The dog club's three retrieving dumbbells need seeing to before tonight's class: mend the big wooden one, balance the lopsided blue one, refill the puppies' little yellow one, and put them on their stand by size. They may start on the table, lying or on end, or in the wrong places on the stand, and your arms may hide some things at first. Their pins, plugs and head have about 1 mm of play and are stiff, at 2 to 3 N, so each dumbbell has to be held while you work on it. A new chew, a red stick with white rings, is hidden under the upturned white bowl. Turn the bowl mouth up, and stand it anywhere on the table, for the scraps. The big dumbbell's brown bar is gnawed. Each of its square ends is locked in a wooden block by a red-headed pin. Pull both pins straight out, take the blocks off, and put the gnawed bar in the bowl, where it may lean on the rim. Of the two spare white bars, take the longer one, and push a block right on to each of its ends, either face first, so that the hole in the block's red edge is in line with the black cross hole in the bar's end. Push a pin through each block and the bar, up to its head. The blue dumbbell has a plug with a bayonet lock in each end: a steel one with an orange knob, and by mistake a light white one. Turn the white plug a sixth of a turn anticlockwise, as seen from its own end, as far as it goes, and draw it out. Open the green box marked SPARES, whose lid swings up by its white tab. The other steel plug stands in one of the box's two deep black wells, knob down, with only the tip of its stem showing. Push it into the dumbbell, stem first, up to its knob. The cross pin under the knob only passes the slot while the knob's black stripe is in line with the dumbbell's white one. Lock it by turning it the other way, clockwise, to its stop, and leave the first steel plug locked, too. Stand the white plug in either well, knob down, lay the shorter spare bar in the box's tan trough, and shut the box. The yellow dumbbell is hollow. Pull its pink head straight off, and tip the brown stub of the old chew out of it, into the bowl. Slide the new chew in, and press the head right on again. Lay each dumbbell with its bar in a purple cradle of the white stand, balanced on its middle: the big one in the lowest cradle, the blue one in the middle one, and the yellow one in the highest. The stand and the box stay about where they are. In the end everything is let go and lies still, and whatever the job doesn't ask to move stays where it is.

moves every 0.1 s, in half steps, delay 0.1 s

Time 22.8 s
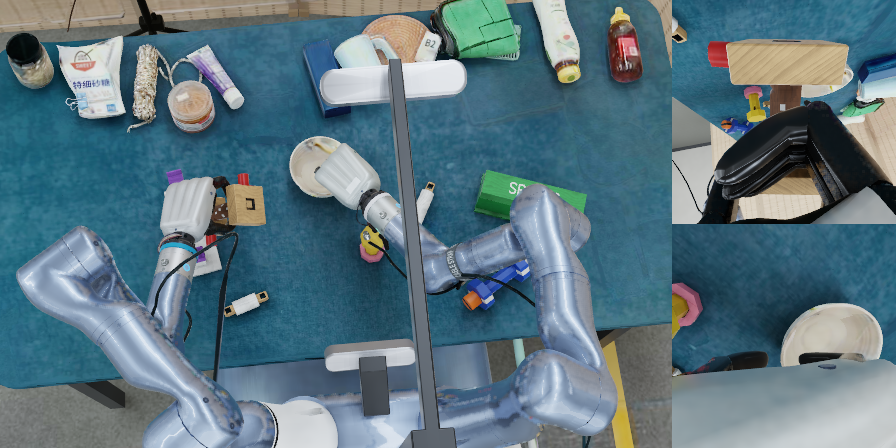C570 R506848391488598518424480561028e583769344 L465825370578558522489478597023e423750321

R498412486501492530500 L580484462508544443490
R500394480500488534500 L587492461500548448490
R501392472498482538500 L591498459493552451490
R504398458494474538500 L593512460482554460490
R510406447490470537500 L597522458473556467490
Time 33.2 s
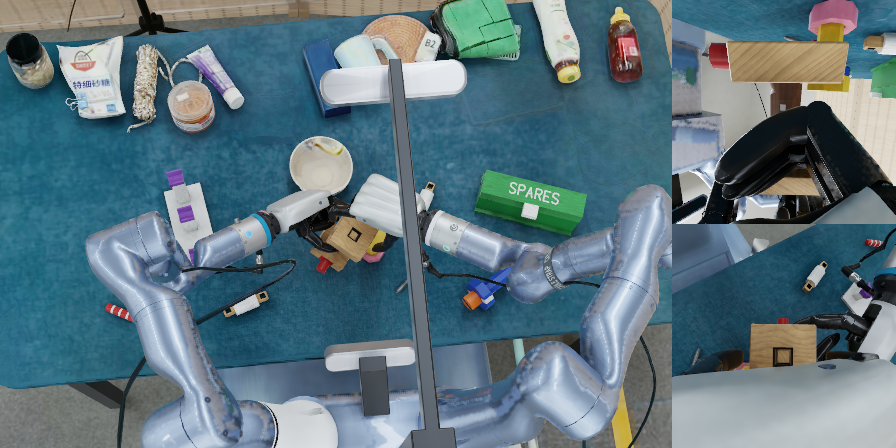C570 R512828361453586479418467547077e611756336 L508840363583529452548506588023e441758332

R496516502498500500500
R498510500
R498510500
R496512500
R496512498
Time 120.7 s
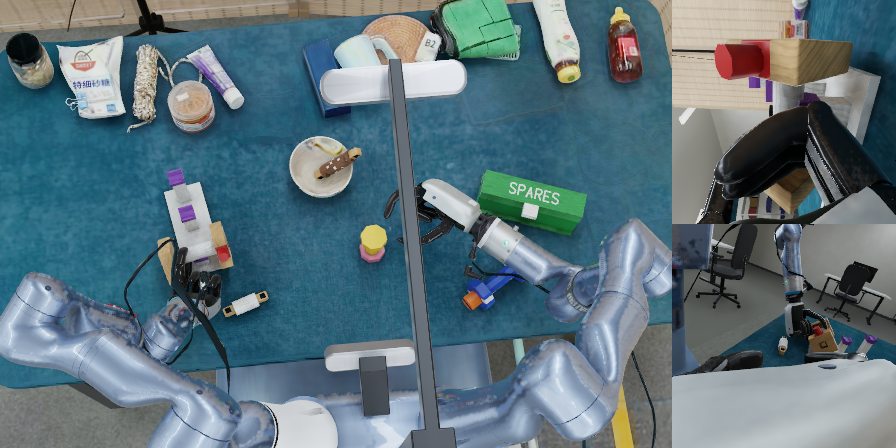C570 R529828364412517457453470583037e612773331 L438855361470503595505600499031e411755308

hold
hold
R523508507508512497500 L499498476
R549518511517522496500 L497498449
R577528516523534494500 L483500432
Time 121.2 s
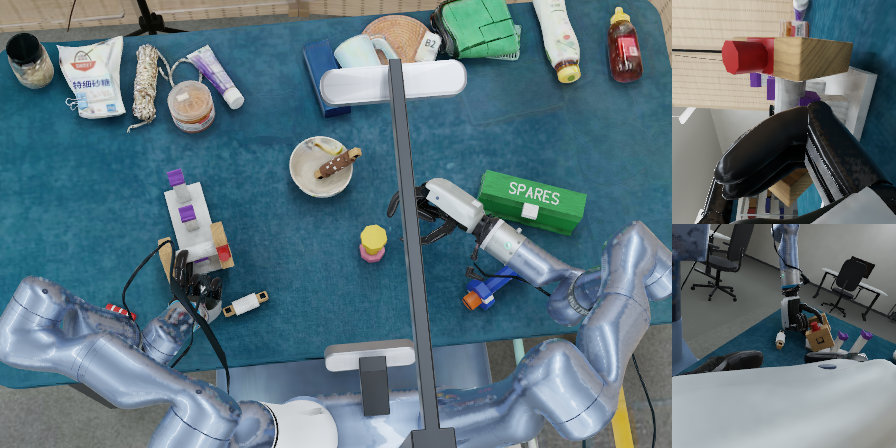C570 R533829365409522464459466584037e614776327 L438855356471503596506600498031e410755305

R592534522529542491500 L467498430498500502500
R600538523528548487500 L455492453
R600538523526550483500 L450488475502498502500
R600536521522552480500 L467490492e486488464
R600536521520554478500 L484496498
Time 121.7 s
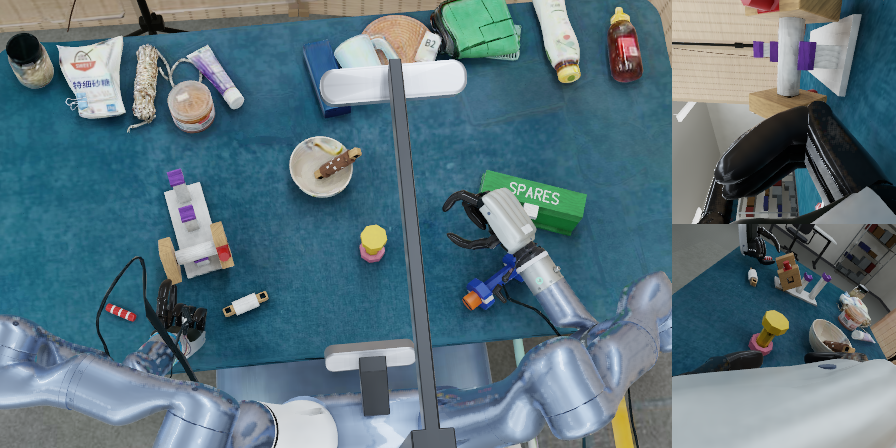C570 R558838371409540511487447584037e619787312 L431854345471504595505600498031e404754295

R600538521517556476500 L494496503
R598538521513558473500 L492496501
R596536520507558471500 L492496501
R594534520505558468500 L492498501
R577528516503548474500 L494498501
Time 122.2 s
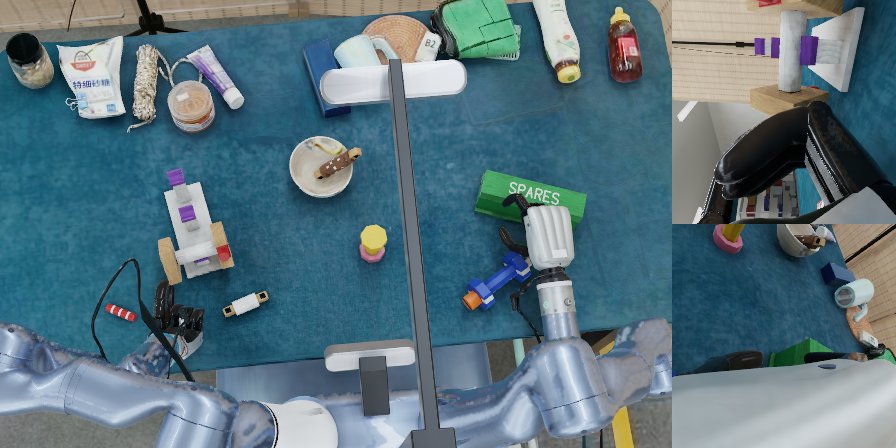C570 R583848377442559557512437577037e617797300 L431854345470504595506600498031e404754293

R561524513500540480500 L494498501
R534514506499522490500 L494496503
R510506499500506500500 L494496503
L494496503
L494496503
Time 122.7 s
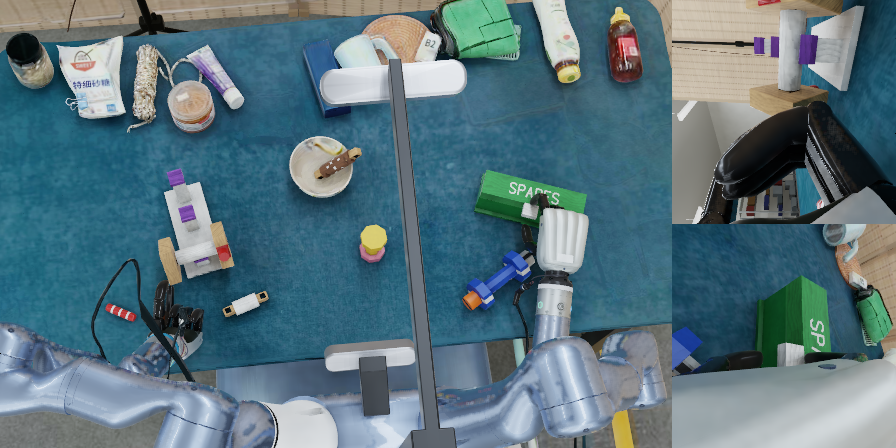C570 R591851379458563566519435574037e613801298 L431854345470504595506600498031e404754293

L494496503
L496498502
L496498502
L496498502
L496498502
L496498502
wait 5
R502500516
R507502531
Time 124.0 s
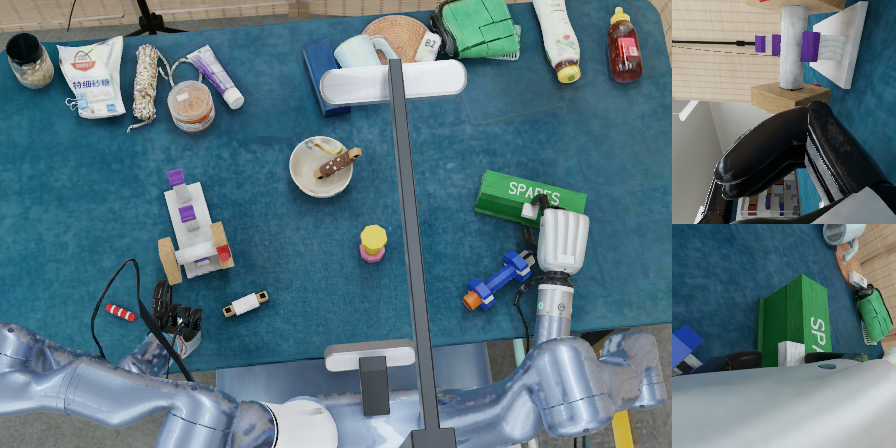C570 R591851380457562565519436574038e614800298 L430854346470503595505600498031e404753293

R510496535492504501500
R511492531483506504500
R507484525473508509500
R506478519465510510500
R504474517462510516500
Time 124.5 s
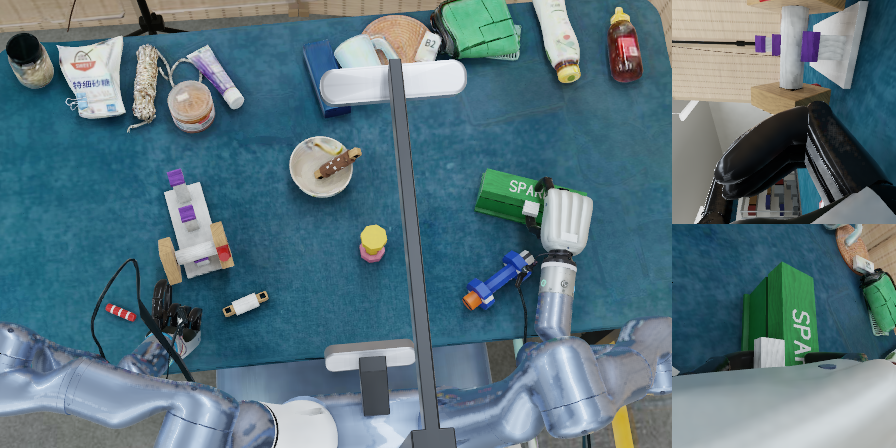C570 R593849386459572556526451583038e620792303 L430854346470503595505600498031e404753293

R504470517464510516500
R504468521466510515500
R503470526468510517500
R503474528468510517500
R505476529466510517500
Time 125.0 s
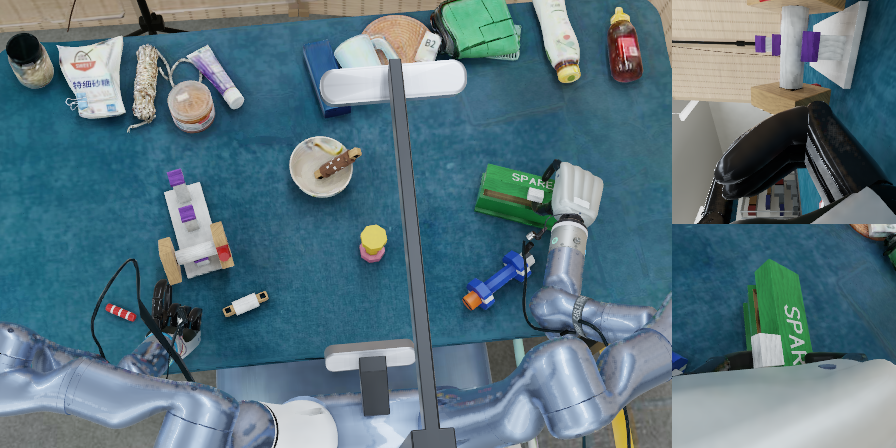C570 R596845390453581535540485590038e628774311 L430854346470503595505600498031e404753293

R505480533468510517500
R504480535470510517500
R506486535468510517500
R508488537470510519500
R505488529485508512500
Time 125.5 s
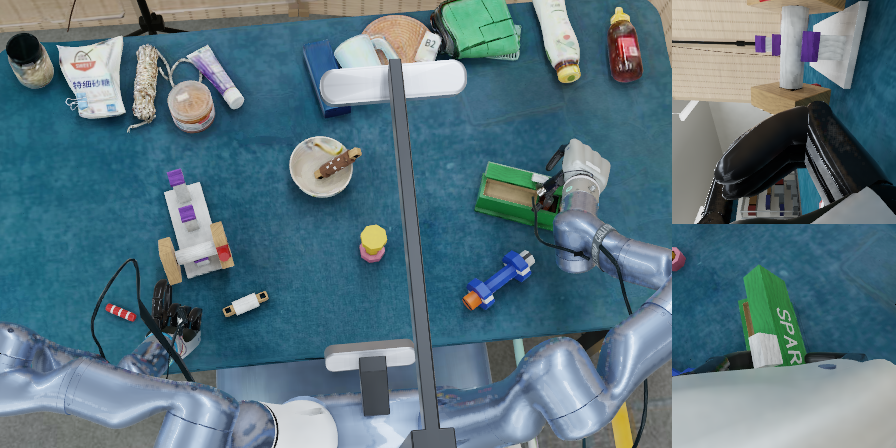C570 R597844397443581514548520585038e627756321 L430854346470503595505600498031e404753293

R504492523487506511500
R502500518483506510500
R506496523485506510500
R502496516489504507500
R502496516491506509500
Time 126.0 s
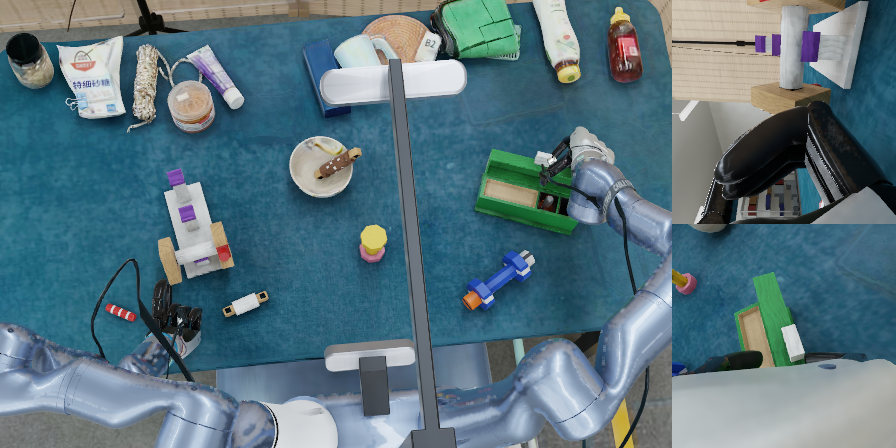C570 R599844400437577507551534579038e623749326 L430854346470503595505600498031e404753293

R501500514489504509500
R502500516487506511500
R502500518489506509500
R499498514495504506500
R495498506
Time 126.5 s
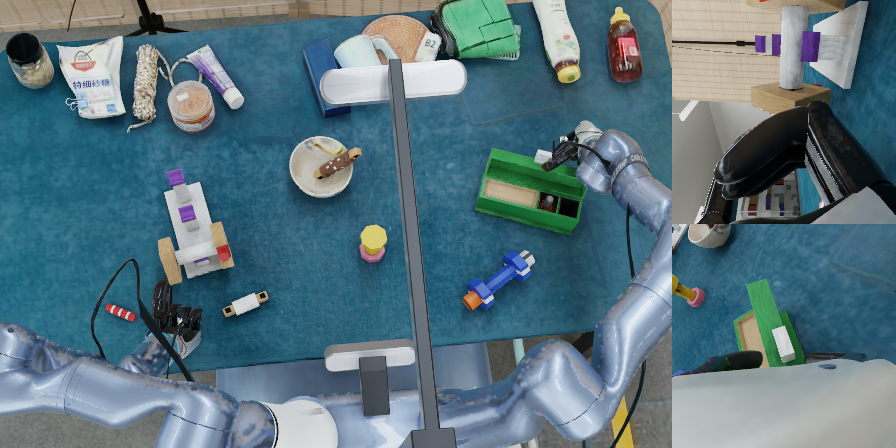C570 R600844403432573502551545573038e619747329 L430854346470503595505600498031e404753293

R496498502
hold
hold
hold
hold
hold
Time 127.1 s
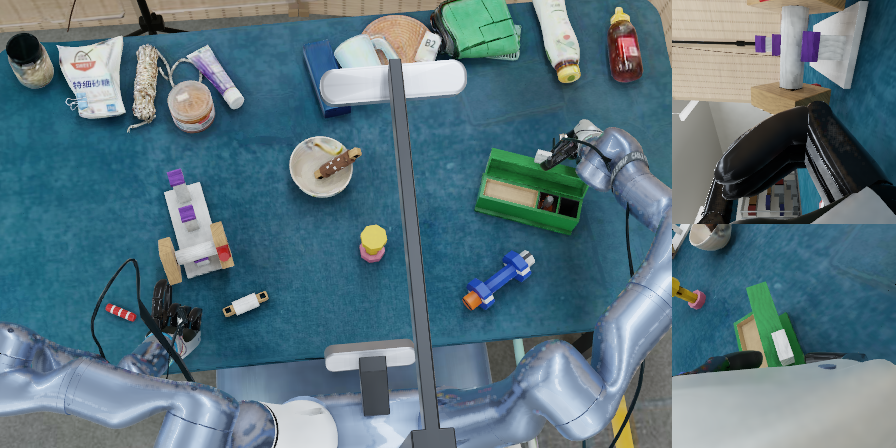C570 R599844403432573502551546573038e619747330 L430854346470503595505600498032e404753293

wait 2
R502486504502498500532
R501474508502498498532
R495460506507486491518
R486452499512470483506
R475452485517454474500
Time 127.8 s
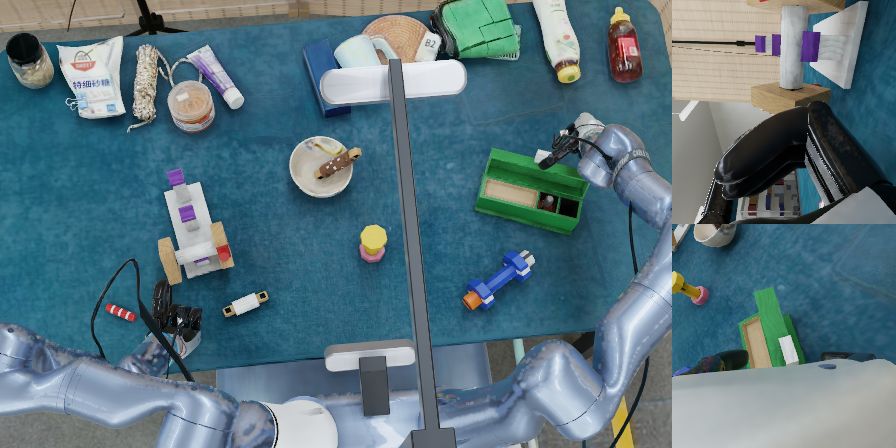C570 R598838404437577498545539580066e620743328 L430854346470503595505600498032e404753293

R471456473522444466500
R468462464522438462500
R470462465522438462500
R473484453522444466500
R476508439520448468500
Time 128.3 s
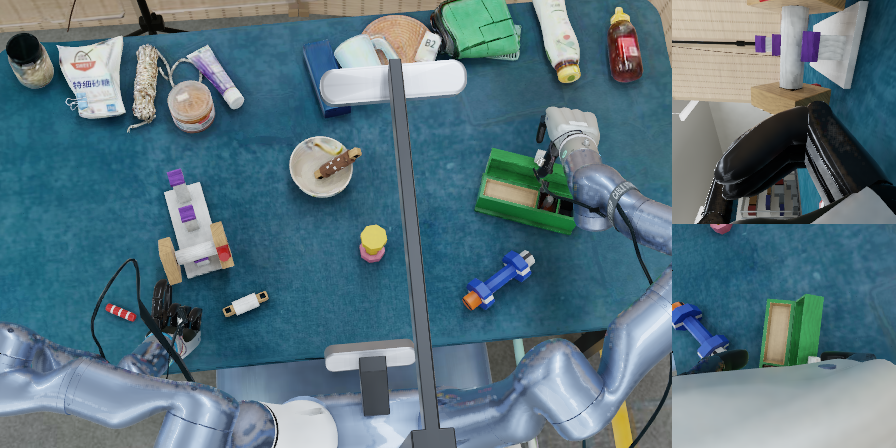C570 R591828396469595490504511599066e625740320 L430854346470503595505600498032e404753293

R478542419517452472500
R477562409515454473500
R481578397513456475500
R478576401514456477500
R480576401515458475500
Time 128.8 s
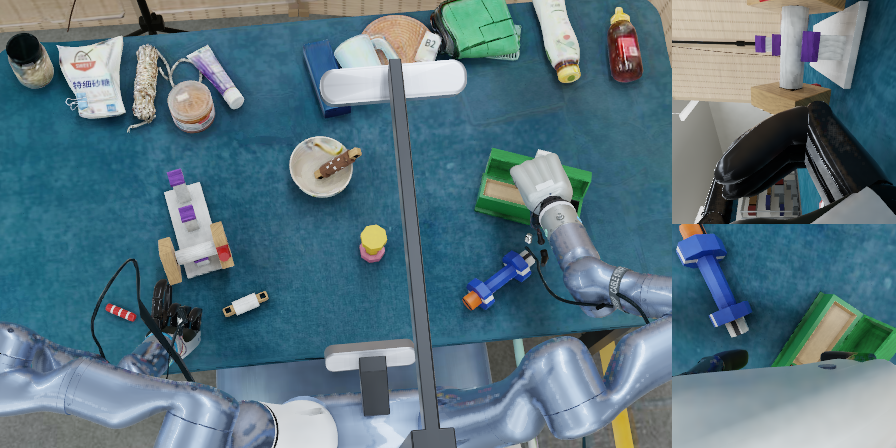C570 R586842375498600499463500593066e633755308 L430854346470503595505600498032e404753293

R480574401515458475500
R485564416512466481500
R489554430508472483500
R496528465505486490500
R499510488
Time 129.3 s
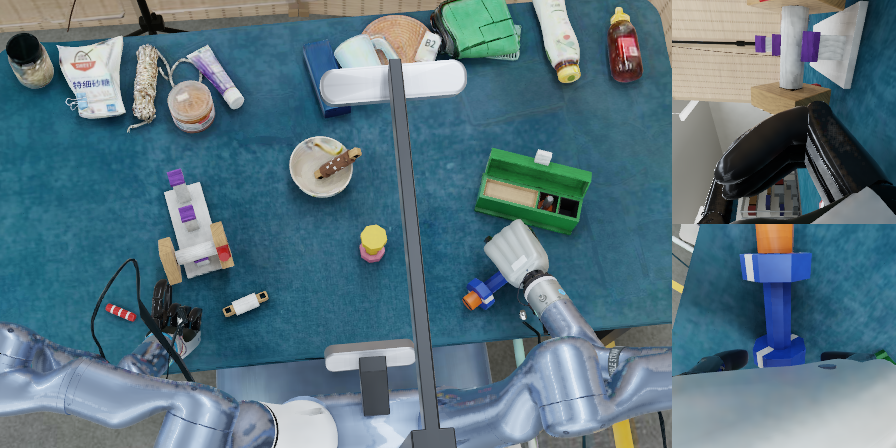C570 R583856356514598511438500579066e636768295 L430854346470503595505600498032e404753293

hold
hold
hold
R506510505
R509518507
R509520507
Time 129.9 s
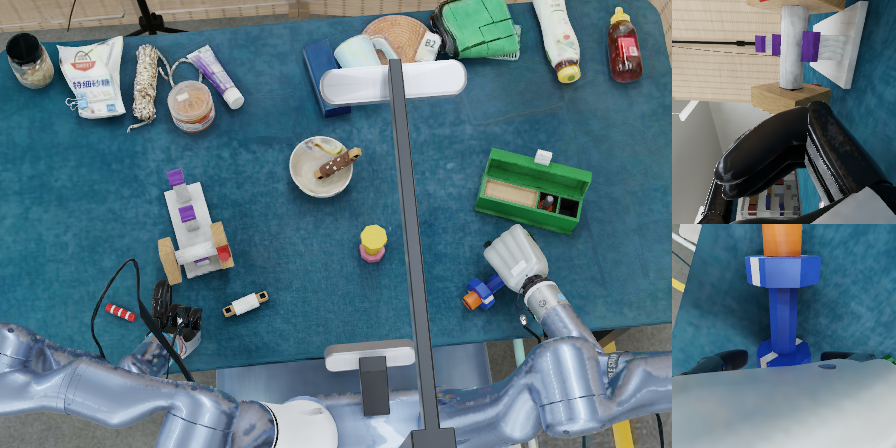C570 R584858357514598511439500579066e636770294 L430854346470503595505600498032e404753293

R505514507
R504512504
R502510504
R504512504
R504512504
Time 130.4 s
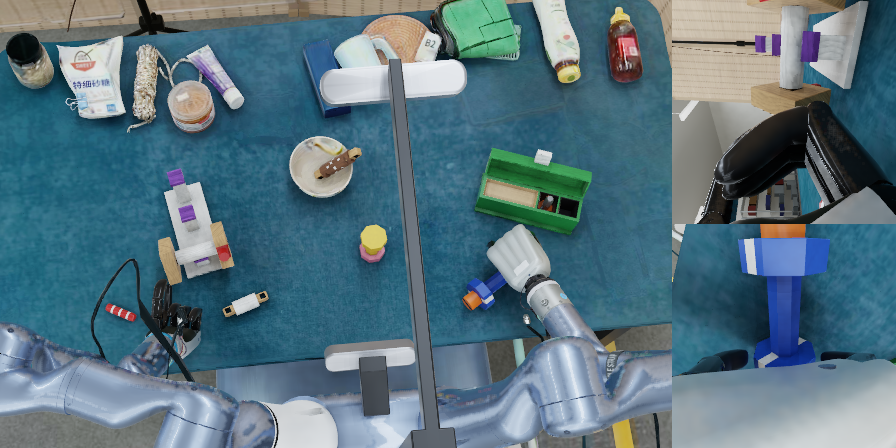C570 R585861358514598511439500579067e635771295 L430854346470503595505600498032e404753293

R504510504
R500506502
hold
hold
hold
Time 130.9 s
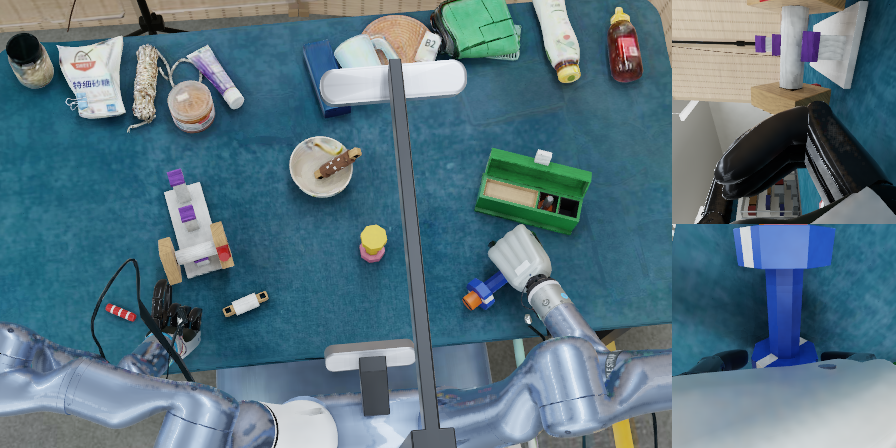C570 R586862359514598511439500579067e635772295 L430854346470503595505600498032e404753293

hold
R498500500500500500493
R498500500500500500493
R500500500500500500487
R500500500500500500487
R500500500500500500487
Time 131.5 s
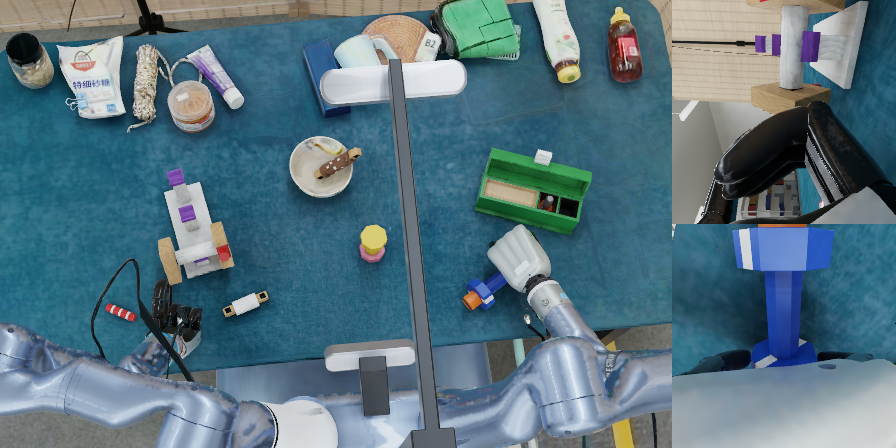C570 R586863359514598511439500579054e635772295 L430854346470503595505600498032e404753293

R500500500500500500487
R500500500500500500487
R500500500500500500493
R500500500500500500493
R500500500500500500493
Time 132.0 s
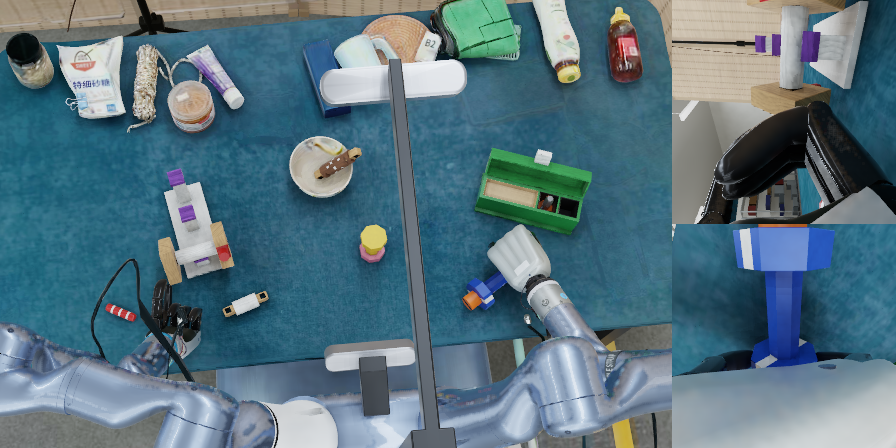C570 R586863359514598511439500579053e635772295 L430854346470503595505600498032e404753292

hold
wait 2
R498482502498500502460 L494470501509508511509
R496464502 L488440501518516522509
R473444507491500509490 L478410498527522531506
R451438509484502516490 L476392499534528538500
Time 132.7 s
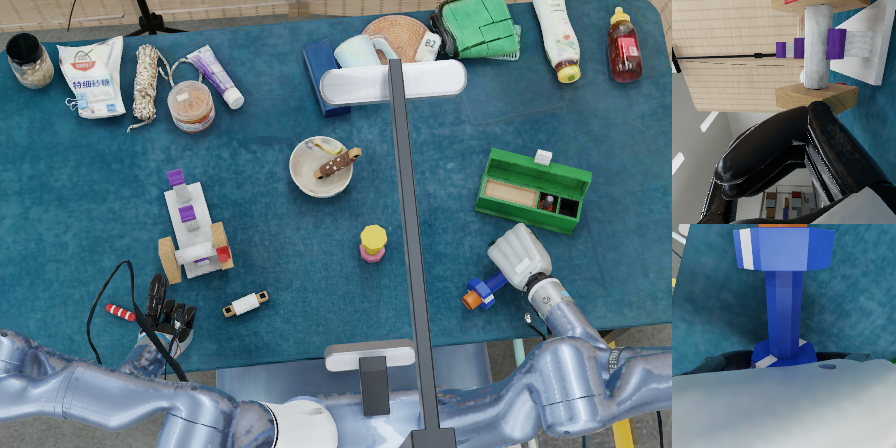C570 R584858358511599506439502580053e635767299 L428843346482488598492599510036e403751288

R420438514477504526490 L482392500536528542500
R404444512468504533490 L494400501536530544500
R392446513464504536490 L535434508540532544500
R394450515464504536490 L569464515541534547500
R392456515462504540490 L603488519542534543500
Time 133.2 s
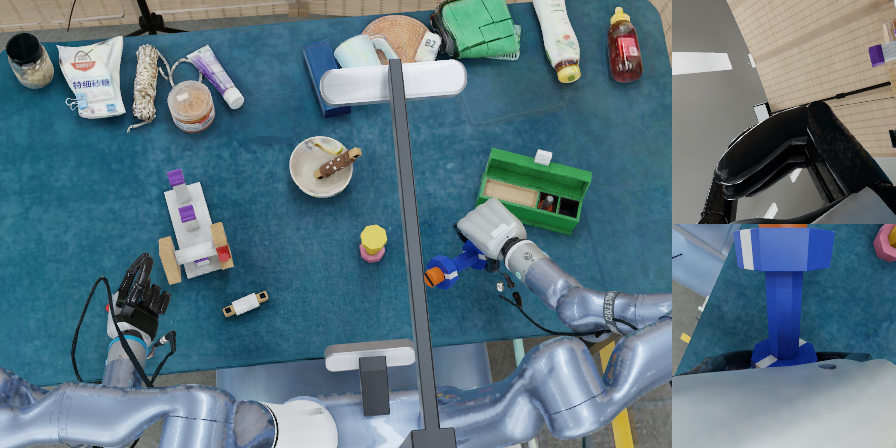C570 R560845360481595476442509581053e631755314 L433822348524456587462578550036e402754279

R392462517457504542490 L610496522545534547500e523626494
R394472517462504538490 L616500520544536545500e532614503
R390480516468502533490 L614496522544536545500
R386492512478502522490 L616496524545536547500
R384498512489500513490 L620496525545538547500
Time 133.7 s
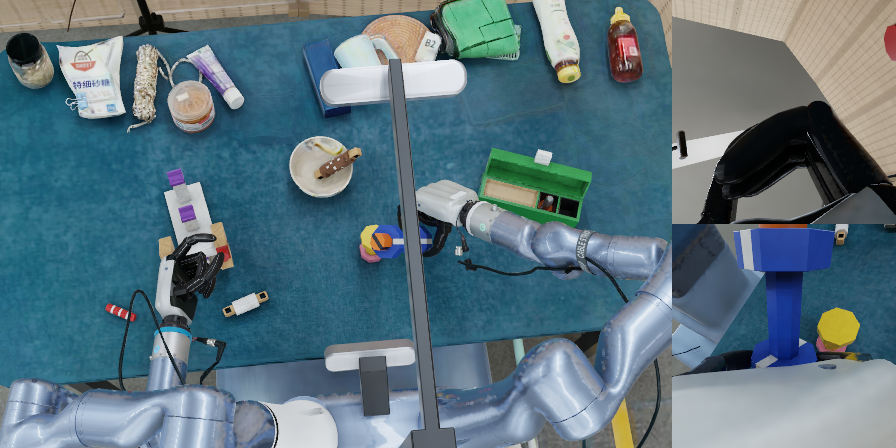C570 R533840364453573451442517580053e621752328 L462823354570451552459531586036e409779283

R403504506495498506490 L620502523543538547500
R421506504 L620508521542536545500
R457504504 L621516519540536544500
R484500500 L621518517540536542500
L603516513532530536500
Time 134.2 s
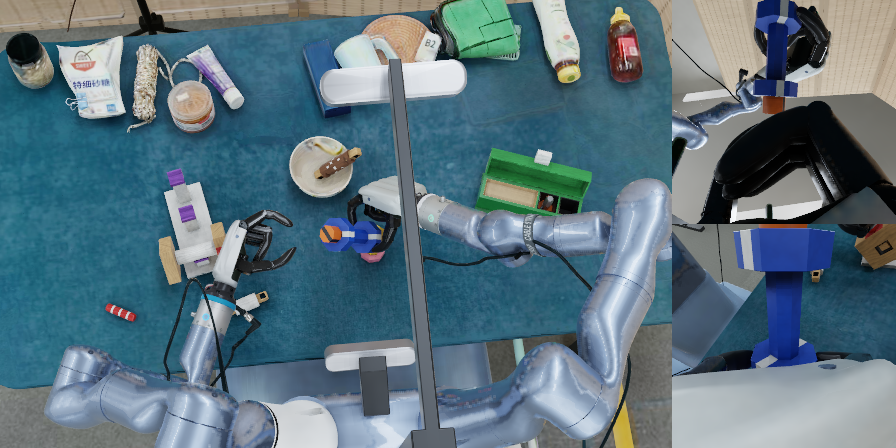C570 R517841364452571449441517579053e608755338 L491826359597478510486483598036e419790295

L588514509525524529500
L546506505512514515500
L518500500504506502500
L511500495
L511500495
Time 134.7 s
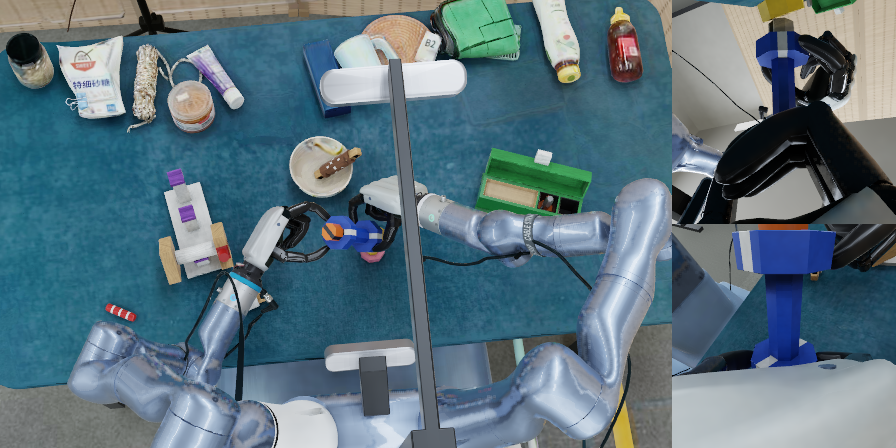C570 R517841365452571449441517579053e608755338 L501828361600490498499471596037e425792303

L509500495
L509500495
L511498495
L511498495
L509500495
L509500495
L509500495
L511500495
L511500495
L520502498498502500500
L530504499496502502500
L528504497
L529506493496504500500
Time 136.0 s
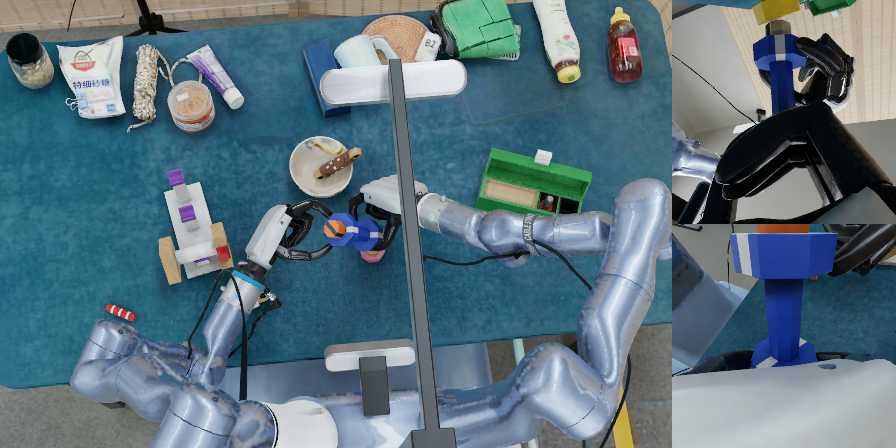C570 R517841365452571449441517579053e608755338 L503828362600491499499472596037e426792303

L529504495
R504502502 L518502502
R504504502 L514502503498500500500
R504504500 L510502503
R504502500 L510500503
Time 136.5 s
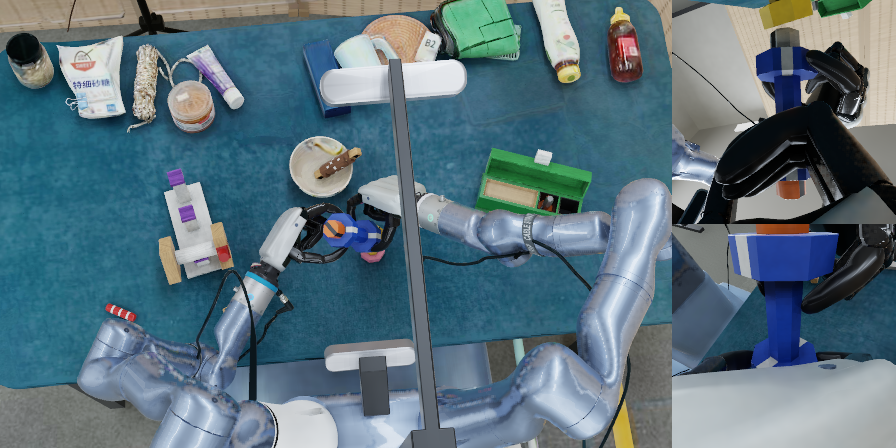C570 R516840364452571449441517579053e608755338 L508829361600491497501473596037e428793304

R504502500 L512502503
R504502500 L512502503
R504504500 L506500503
R504504500 L500500504
R506502503
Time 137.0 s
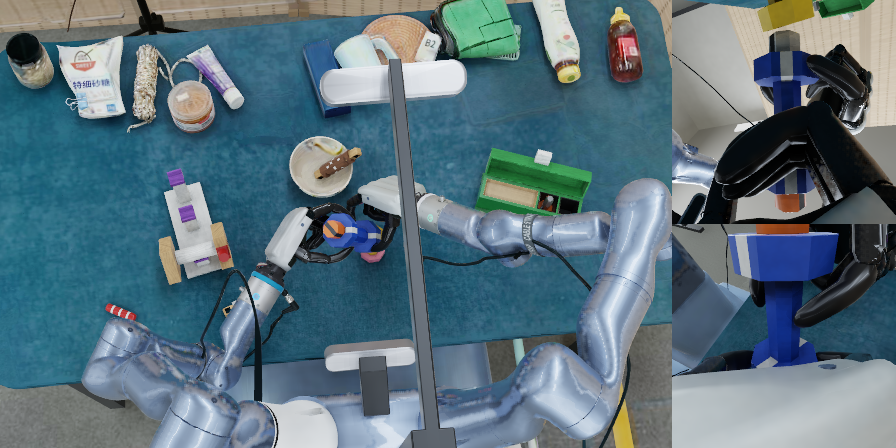C570 R516840364452571449441517579053e608755338 L510830361600491497501473596037e429794304

R506502501
R504504500
R504504502
R506502503
R506502503
R504504500
R506504503
R506504503
R504502500
R506502503
R506504501 L500500500500500500460
R504504500 L500500500500500500460
R506504503 L500500498500500500481
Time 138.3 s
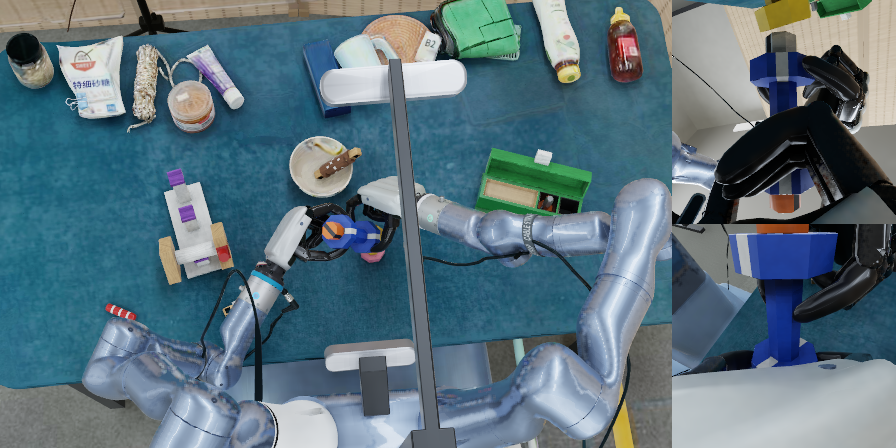C570 R516840364452571448441517579053e608755338 L510830362600491497500473596023e429794304

R506504503 L500500498500500500481
R506504503 L500500498500500500481
R506504503
R506504503
R506502503
R506502503
R504502502
R504502502
R504502502
R504502502
R504502502
R504502502
R504502504
R504502504
R504502502
R504502502500502500527
R504502502500502500527
R502500504500502500521
R496498496500498502506
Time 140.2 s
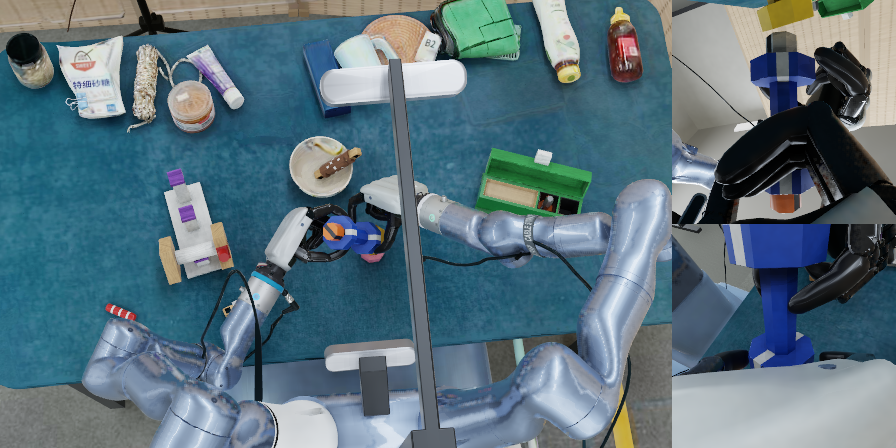C570 R517841365451571449442517580066e608755338 L510830361600491497501473596023e429794304

R496498496
R496498496
R492498495
R500472504
R504448515
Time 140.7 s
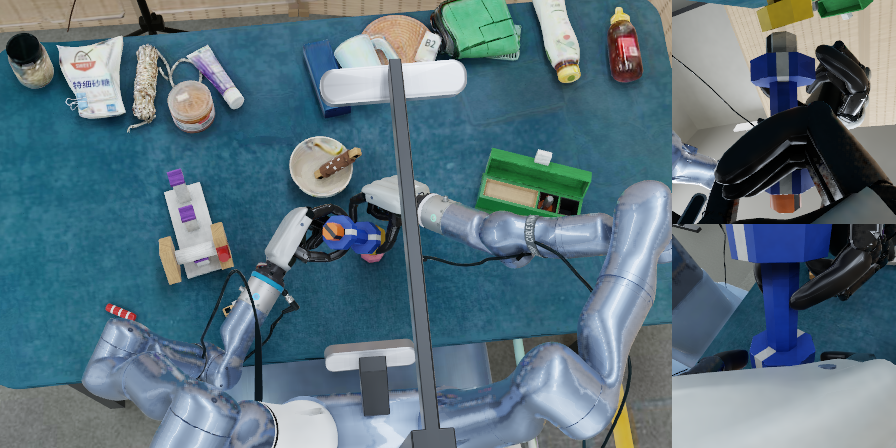C570 R518840365451571449442517580066e609751337 L510830361600491497500473596023e429794304

R510416521508496497500
R510398515515492494500
R508390505525486489500 L500500498506502505490
R506392497534484485500 L501498494511504507490
R499412488545478489500 L500496484530512521490
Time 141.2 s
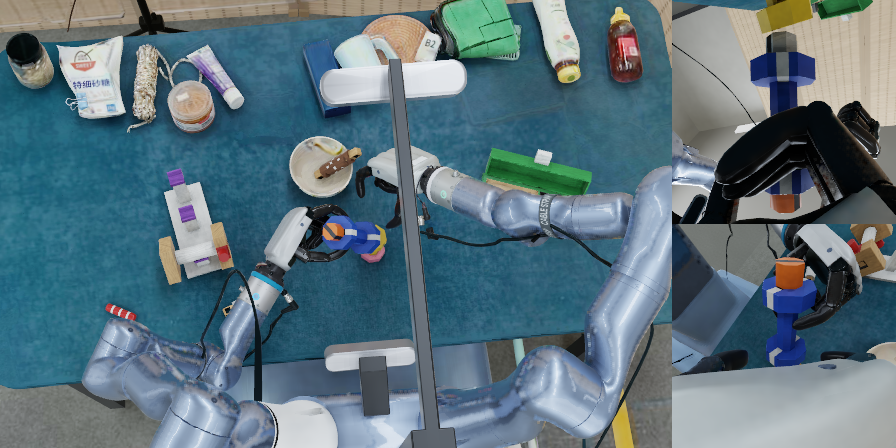C570 R521816369460582459438508578066e609734335 L510830361600493496502470595023e428793305

R496434485553476492500 L499496474547518535490
R486478476552476502500 L497494468556522542490
R478512476551476507500 L498494464560524545490
R477552469539480512500 L498494462562526545490
R477572469531484515500 L498494462562526545490
